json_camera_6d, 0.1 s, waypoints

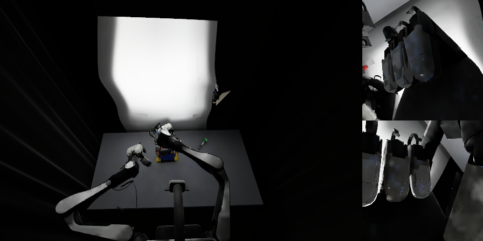R -88 148 1079, -14 76 64, 5 65 -76, 20, tips 31 97 74, 33 51 79, 25 75 10, 40 75 -2, 55 74 -17. L -226 245 1059, 74 15 66, -45 -62 64, 90, tips 27 -134 72, 31 -17 78, 16 -73 11, 30 -72 -4, 44 -72 -18. Camera 1192, 3 -62 -79
{"right": {"position": [-0.088, 0.148, 1.079], "rotation": [0.989, 0.072, 0.128, 0.051, 0.650, -0.758], "gripper": 0.020, "thumb": [0.031, 0.097, 0.074], "index": [0.033, 0.051, 0.079], "middle": [0.025, 0.075, 0.010], "ring": [0.040, 0.075, -0.002], "little": [0.055, 0.074, -0.017]}, "left": {"position": [-0.226, 0.245, 1.059], "rotation": [-0.507, 0.769, 0.389, -0.450, -0.621, 0.642], "gripper": 0.090, "thumb": [0.027, -0.134, 0.072], "index": [0.031, -0.017, 0.078], "middle": [0.016, -0.073, 0.011], "ring": [0.030, -0.072, -0.004], "little": [0.044, -0.072, -0.018]}}

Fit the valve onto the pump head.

{"right": {"position": [-0.107, 0.143, 1.089], "rotation": [0.997, -0.071, 0.027, 0.072, 0.757, -0.649], "gripper": 0.000, "thumb": [0.031, 0.097, 0.074], "index": [0.033, 0.051, 0.079], "middle": [0.025, 0.075, 0.010], "ring": [0.040, 0.075, -0.002], "little": [0.055, 0.074, -0.017]}, "left": {"position": [-0.226, 0.244, 1.060], "rotation": [-0.512, 0.770, 0.380, -0.448, -0.617, 0.647], "gripper": 0.095, "thumb": [0.027, -0.133, 0.072], "index": [0.031, -0.017, 0.078], "middle": [0.016, -0.073, 0.011], "ring": [0.030, -0.072, -0.004], "little": [0.044, -0.072, -0.018]}}
